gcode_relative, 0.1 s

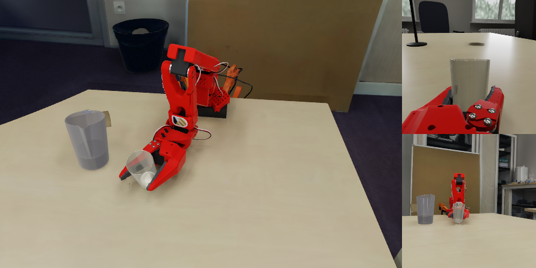R 272 -92 34, 96 -28 -6, -28 -96 2, 44. Camera 686 35 483, -78 -5 -63, -9 100 3

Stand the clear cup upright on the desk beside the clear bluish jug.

G91 G1 X0.0 Y0.0 Z0.0 A0.0 B0.0 C0.0 S28.3
